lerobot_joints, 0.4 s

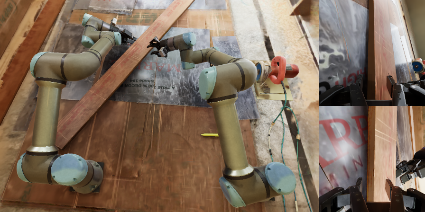R joints 106 -28 63 -166 -51 59, 784 141 48, 30 75 -58, 31 50 81, 46. L joints 87 -23 48 -125 -147 187, 860 262 48, 5 -85 -53, -28 -52 81, 47. Camera -120 36 992, 46 3 -88, 4 -100 -1
{"right_j1.pos": 106.3, "right_j2.pos": -27.8, "right_j3.pos": 63.1, "right_j4.pos": -165.9, "right_j5.pos": -50.7, "right_j6.pos": 59.4, "right_grip.pos": 53, "left_j1.pos": 87.1, "left_j2.pos": -23.3, "left_j3.pos": 48.5, "left_j4.pos": -125.1, "left_j5.pos": -147.4, "left_j6.pos": 186.8, "left_grip.pos": 53}

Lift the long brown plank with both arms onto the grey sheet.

{"right_j1.pos": 106.6, "right_j2.pos": -26.6, "right_j3.pos": 61.7, "right_j4.pos": -165.9, "right_j5.pos": -50.9, "right_j6.pos": 59.7, "right_grip.pos": 53, "left_j1.pos": 86.8, "left_j2.pos": -23.2, "left_j3.pos": 49.5, "left_j4.pos": -126.8, "left_j5.pos": -147.4, "left_j6.pos": 186.1, "left_grip.pos": 52}
